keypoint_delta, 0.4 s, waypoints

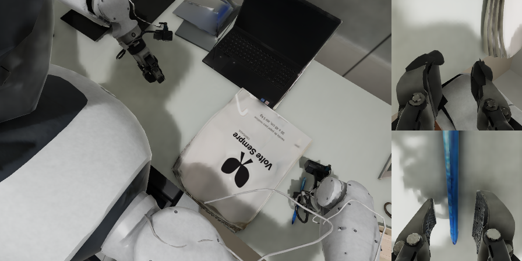R 365 830 11, 0 100 0, 92 0 -38, 37. L -123 679 404, 43 81 -40, 59 -59 -55, 25. Camera 843, 0 95 31, 100 0 0

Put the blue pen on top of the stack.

R500500500534500485466500514 L500500500502498498497503503
